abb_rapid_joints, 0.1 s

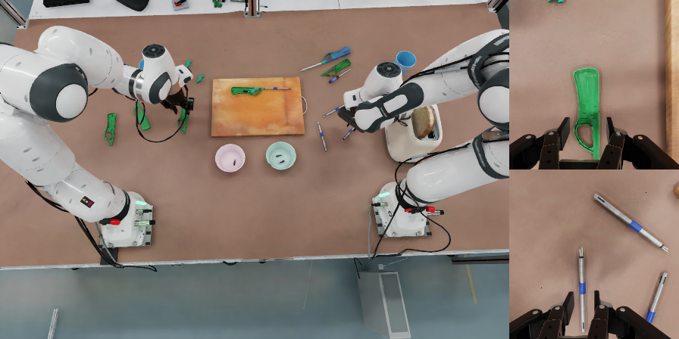R joints 15 -2 9 -166 2 163 -113, 313 -391 46, -1 0 -100, 69 72 0, 30. L joints -37 13 9 -144 -5 155 -15, 411 323 45, -1 0 -100, -13 -99 1, 51. Camera -230 25 1098, 33 0 -94, -4 -100 -1
T_ROB_R: MoveAbsJ [14.5,-2.0,9.4,-165.9,1.7,163.1,-113.1], vmax, fine, tool0;
T_ROB_R: g_MoveTo 30.0;
T_ROB_L: MoveAbsJ [-36.8,12.5,8.7,-144.3,-5.3,154.9,-15.4], vmax, fine, tool0;
T_ROB_L: g_MoveTo 50.9;

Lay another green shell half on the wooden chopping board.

T_ROB_R: g_MoveTo 30.3;
T_ROB_L: MoveAbsJ [-36.8,12.8,8.7,-144.1,-4.6,155.4,-15.5], vmax, fine, tool0;
T_ROB_L: g_MoveTo 51.3;
